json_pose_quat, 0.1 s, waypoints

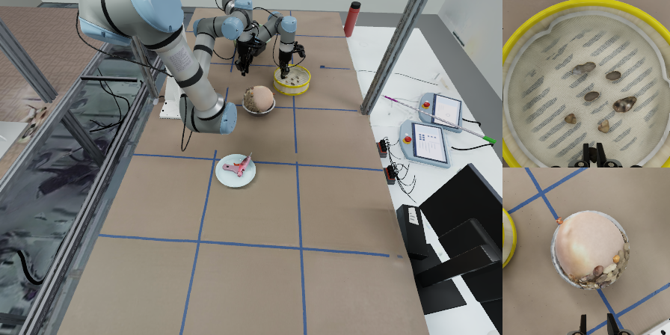R 322 8 211, 0 0 -100, -51 -86 0, 27. L 531 195 65, 0 0 -100, 26 -97 0, 12. Camera 422 -1139 995, -3 58 -82, 100 6 0
{"right": {"position": [0.322, 0.008, 0.211], "rotation": [0.001, 0.964, -0.264, -0.001], "gripper": 0.027}, "left": {"position": [0.531, 0.195, 0.065], "rotation": [0.000, 0.991, 0.132, -0.001], "gripper": 0.012}}

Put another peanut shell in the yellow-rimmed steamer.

{"right": {"position": [0.321, 0.008, 0.212], "rotation": [0.000, 0.964, -0.265, 0.000], "gripper": 0.028}, "left": {"position": [0.525, 0.199, 0.051], "rotation": [0.000, 0.992, 0.127, -0.001], "gripper": 0.000}}
